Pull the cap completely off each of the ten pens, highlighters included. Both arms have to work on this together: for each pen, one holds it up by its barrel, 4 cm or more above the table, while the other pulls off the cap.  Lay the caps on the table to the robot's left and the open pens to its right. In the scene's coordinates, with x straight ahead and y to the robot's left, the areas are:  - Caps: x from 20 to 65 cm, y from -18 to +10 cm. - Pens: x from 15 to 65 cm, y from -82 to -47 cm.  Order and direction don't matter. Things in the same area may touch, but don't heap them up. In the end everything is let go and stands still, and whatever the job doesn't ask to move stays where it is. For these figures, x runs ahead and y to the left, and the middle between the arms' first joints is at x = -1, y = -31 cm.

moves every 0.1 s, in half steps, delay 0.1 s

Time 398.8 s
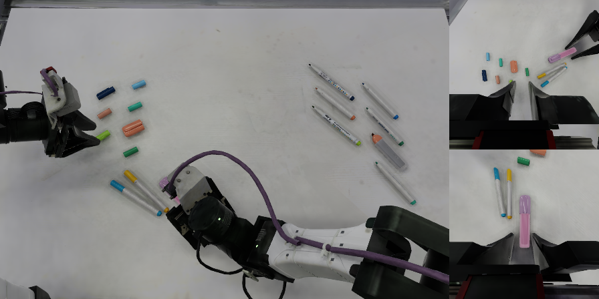C567 R480699304443560556570500571040 L436676338582549529534499406033

R504508500
R506508498
R506508498
R506506498
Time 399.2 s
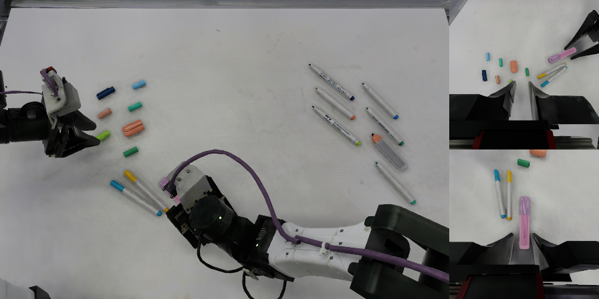C567 R480699304443560556570500571040 L436676338582549529534499406033

R506506498
R506506498
R506506498
R506506498
R506506498
R506506498499500496460 L500500500500500500521
R506506498499500496460 L500500500500500500521
R503506497499500496473 L500500500500500500516
R502506495497500497479
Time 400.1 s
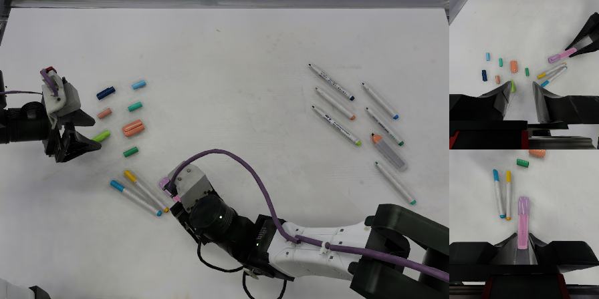C567 R480699305443560556570500571022 L436676338582549529534499406054

R502506495497500497479
R502506495497500497479
R502506495
R503492497
R503478497 L503500501
R503450497 L520500501500504500500
R503422497 L538500498500508500500
R498398501501498502490 L563498497500512500500
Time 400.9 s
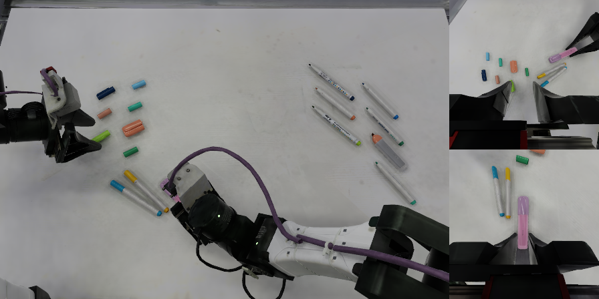C567 R482698304445563555570499571022 L437677338582549529534498406054

R488376509504498509490 L581496499503516501500
R490378530508486516490 L587492503505516502500
R500388549510474520490 L585486508508514503500
R515412567510460520490 L582484512510514503500
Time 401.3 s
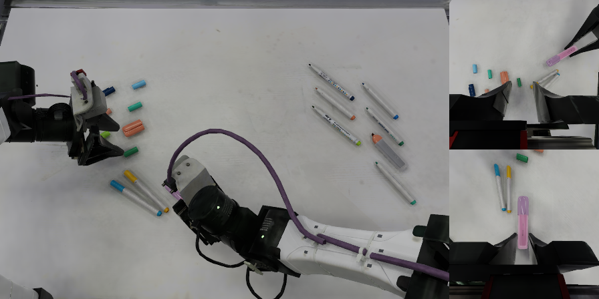C567 R485690303447568551568498573022 L450678335585549519525494403054

R519426572512448519490 L582484514510512503500
R517434566512438519490 L582484514510512503500
R515432561514430520490 L583484515510512505500
R510428560517426521490 L584486519510512505500
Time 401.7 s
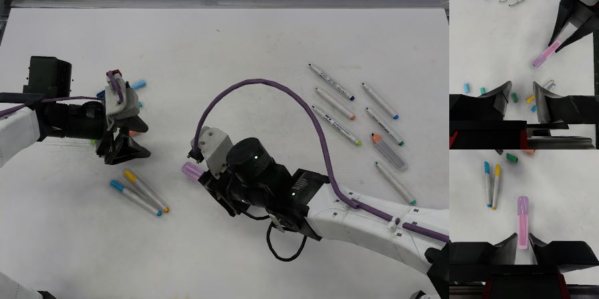C567 R496689313440571538557503582022 L463677334587549511516493401054

R506424566520424524490 L584486524511512502500
R508434565519426523490 L586484529511512502500
R515446563516428520490 L587486531511512502500
R520452559515436518490 L586488529511512502500
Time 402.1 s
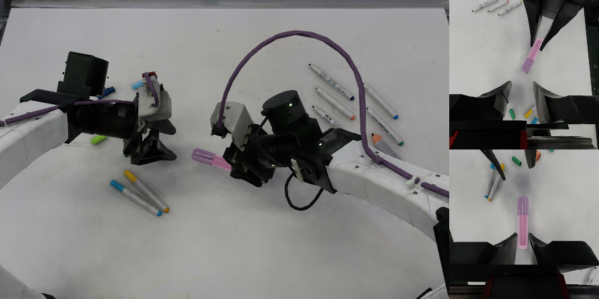C567 R503685323429568520532506594022 L476677332587549503507493400054

R520452552515444518490 L580488530511510500500
R513454540516456515490 L562490528511506500500
R504456526516464515490 L552494529511502500500
R497456520516472515490 L546494530511498500500
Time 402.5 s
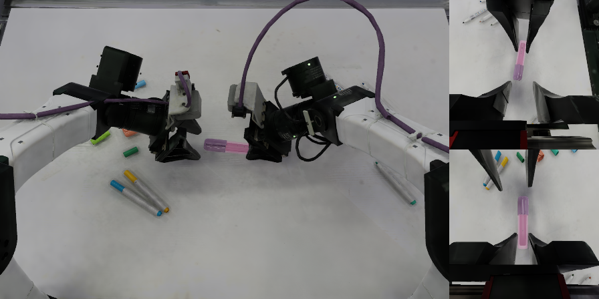C567 R509684331425566505513507599022 L487677332587549496499493400054

R493458522515478516490 L544496532513498499500
R494458528516484515490 L540494532513498499500
R491458531516486513490 L536492533515498499500
R487458527516488513490 L527488532515496499500
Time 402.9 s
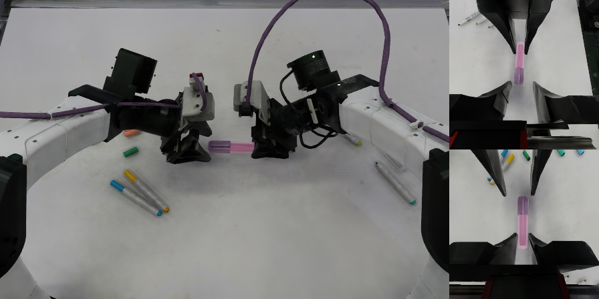C567 R511684331424565499505508600022 L492678332587550495499492400054

R482458526516490513490 L527488532515496499500
R483460524516492515490 L527490532515496499500
R483460524516494515490 L528492530513498499500
R482460526516494515490 L530494529513498499500
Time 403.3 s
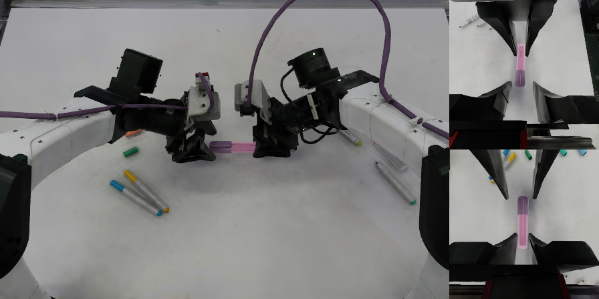C567 R511684332424565497503508600022 L494679332587550496499493400054

R482462526516496513490 L526492529513498499500
R485468523514498510490 L520488531515498499500
R490478514511498506490 L516486530515498499500
R497488508506500504490 L514484531515498499500
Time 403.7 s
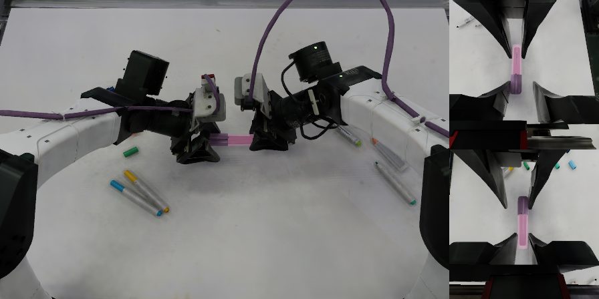C567 R510681334421562498500504600022 L496680332586550495499492400054

R499490503 L514484531514498497500
R501492502 L514486531514498497500
R502494499 L514488525512498498500
R501496497 L508494516508498499500
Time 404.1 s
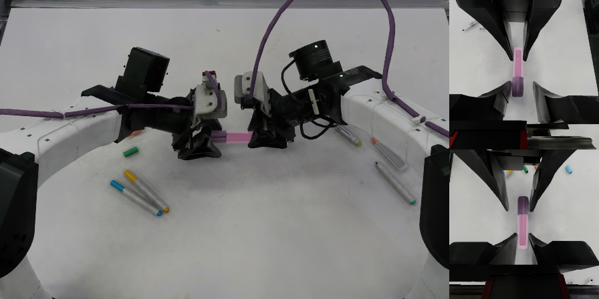C567 R509680335420560499500502600022 L497678334587550498500496400054

R501496497 L505496507
R501496497
hold
R503504497
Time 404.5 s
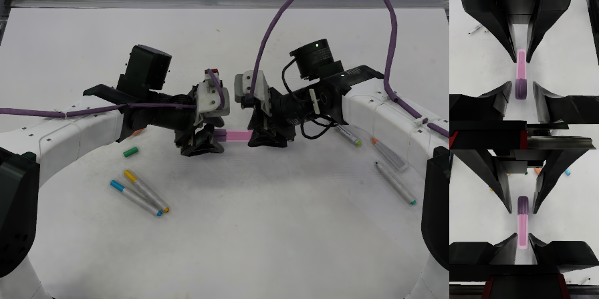C567 R509679335420560500500500600022 L498678336587550500500499400054

R503506497
R503506497
R503506497
R503506497 L499500498498500501460
R503506497 L499500498498500501460
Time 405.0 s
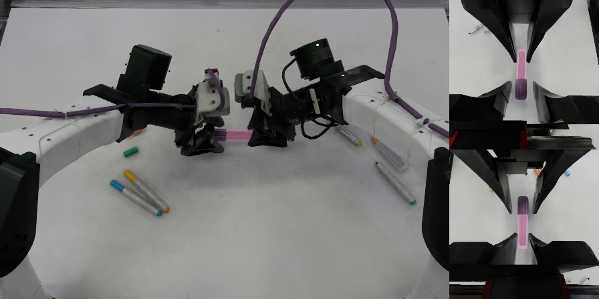C567 R509678335420560500500500600022 L498678336587550500500499400049

R503506497 L499500498498500501460
R503506497 L499502498498500501476
R503506497 L499502498498500501476
R501506497 L499500498498500501476
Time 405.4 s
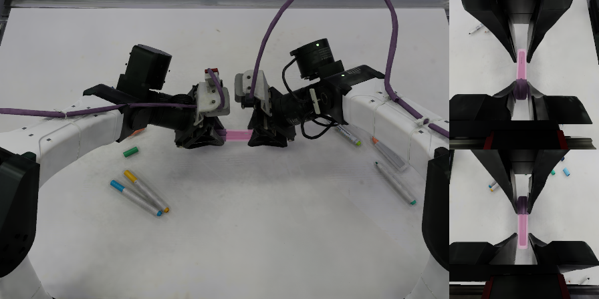C567 R509678335420560500500500600022 L498678336587550500500499400025

R516510496496502495490 L487506499497500503490
R529514497493504492490 L476510498495498504490
R554524496487508488490 L452518497491496510490
R578532498481512484490 L430528495486494514490
R603534499480512482490 L404532496484492515490
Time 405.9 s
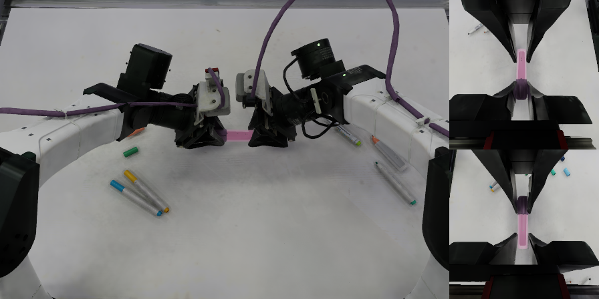C567 R509678335419559499500502600022 L498677336587550499499499400025

R624538500481514477490 L379538497481486518490
R631536501485516478490 L366534496483484517490
R599524495495512487490 L390522480491492510490
R574524487500518494490 L403518471497490503490
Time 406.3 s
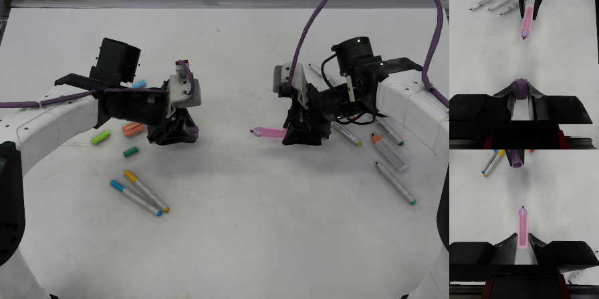C567 R528681337423564503512510599022 L482680339584555502508492401025

R568524487504530499490 L405514470502482499490
R568518500511540500490 L403506477506474498490
R566510522518548502490 L410500487511470496490
R564510533522552500490 L416500498516468496490
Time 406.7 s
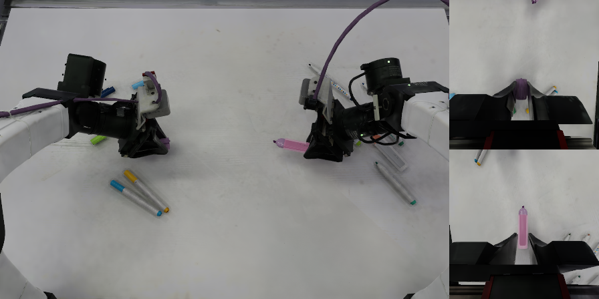C567 R539686332425565512527513596022 L468685335582557508518488402025

R563512536522554500490 L415504500516466496490
R566514537519556499490 L413508501516464496490
R567510541521558498490 L410508504516464496490
R568514543521554498490 L410508504516464498490
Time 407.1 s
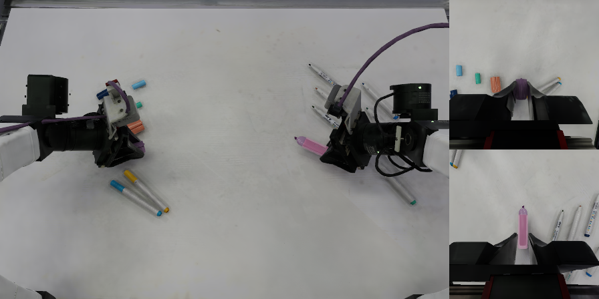C567 R548689332430563534550509586022 L455687334580555525535491407025

R567518541521548498490 L410506504515464499490
R549510539518534497490 L439500502513474499490
R538518537516522496490 L447506501513480499490
R525522533513512495490 L455512500511484500490
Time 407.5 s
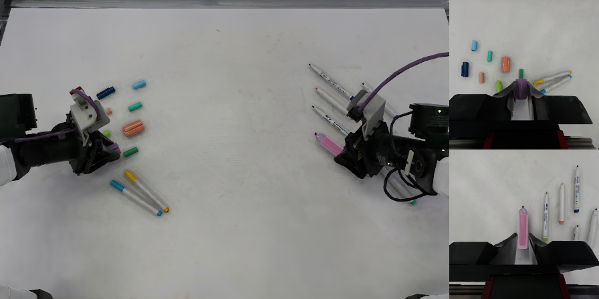C567 R556693333439562550567507574022 L443688335575553539549494413025

R525532527511506496490 L452518497509484501490
R520536518505504496490 L462524495506488500490
R512532515505502496490 L474528495506494500490
R505520513505500496490 L484532491
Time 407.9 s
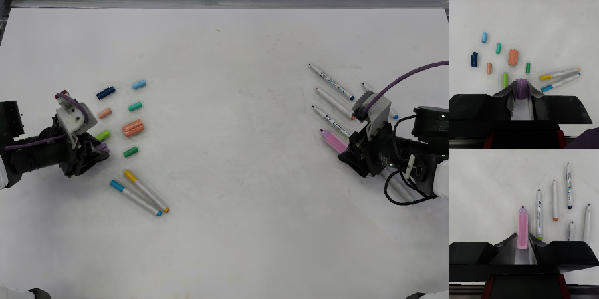C567 R560696335442560555571504570022 L436690336571552547556498417025

R503516514507500495490 L487534488
R504518511505500496490 L489528487
R504520509 L491522488
R504518509 L495522487
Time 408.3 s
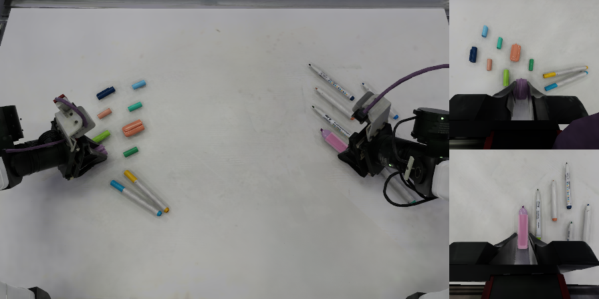C567 R560697336442559556571503570022 L434694336570552548558497418025

R504516509 L499526485
R503514507 L501524485
R503514507 L501518485
R503514507 L499510487
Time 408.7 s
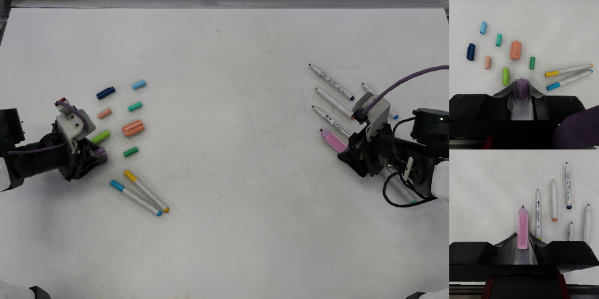C567 R560697336442559557571502570022 L434696336570553548558498418025

R502512506 L499506487
R502506506 L501506487
R501504504 L501508487
R503504501 L501506487
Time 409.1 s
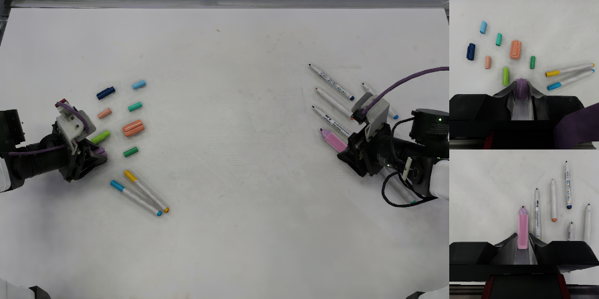C567 R560698337442558557571502570022 L434697336570552548558498418025

R502504499 L503502492
R501504497 L503498497
R501504497 L504498499
R501504497
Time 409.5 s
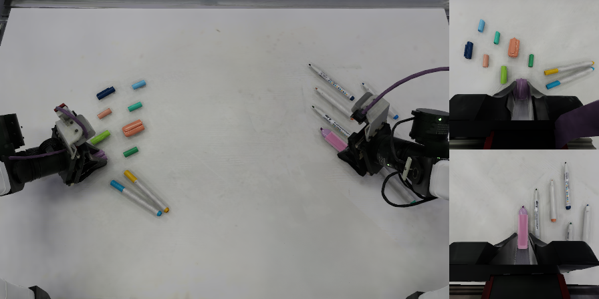C567 R560698337443558558571501570022 L434697335571551548557499418025

R504504499
R501504497
R501504497
R501504497
R501502497497500499516 L499502498498498501522
R501502497497500499516 L499502498498498501522
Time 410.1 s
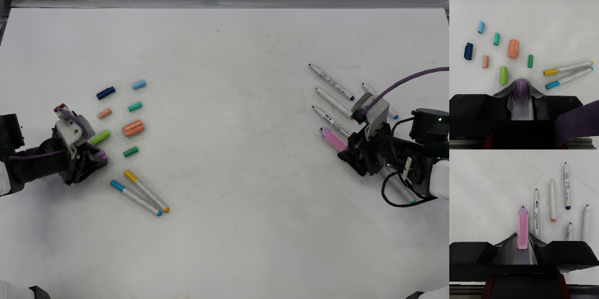C567 R560698337443558558571500570022 L434697335571551548557499418025

R499502498497500499515 L499500498498498501521
hold
hold
hold
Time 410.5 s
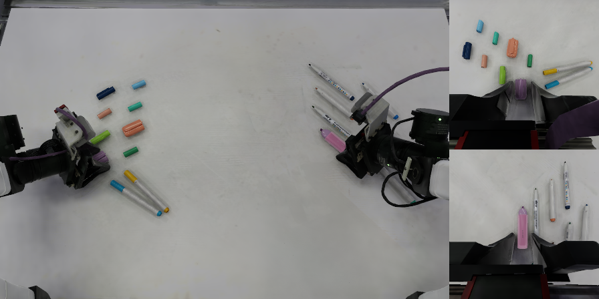C567 R561699337443559558571499570036 L434697334571551548557498418046

hold
R499488496
R499474496 L499496503
R499448498 L499486503
R499420498 L499476503
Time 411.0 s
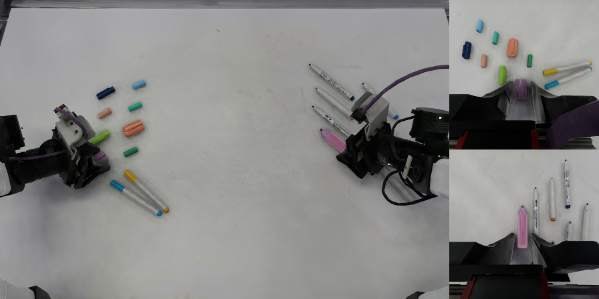C567 R561699337444561556572501570037 L434697334571551548557498418046

R489402504505498502500 L499454503
R480392510511496502500 L499436503
R454416503512494504500 L492420507
R428442491508494505500 L486414509
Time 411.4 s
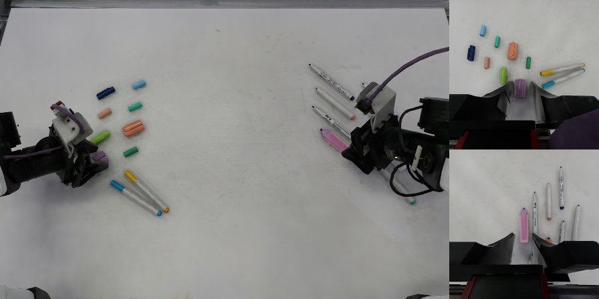C567 R561689336445563555572502570037 L434692334571551549557499418046

R411460487508494505500 L464432507498498501500
R408468484508496505500 L441452503496496500500
R413474484508498505500 L423470501495494498500
R413472490513500506500 L422474502498496494500
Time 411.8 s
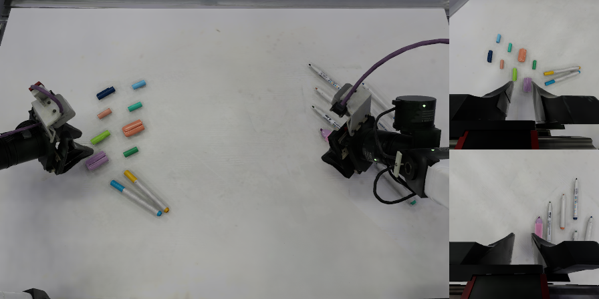C567 R548687331442564550568503573037 L427681337568551552561501420046

R413470497515500507500 L426480503498500494500
R411468497515502507500 L429482504497504493500
R410466500516502509500 L443482502500506494500
R410464500519502510500 L458482501502508493500
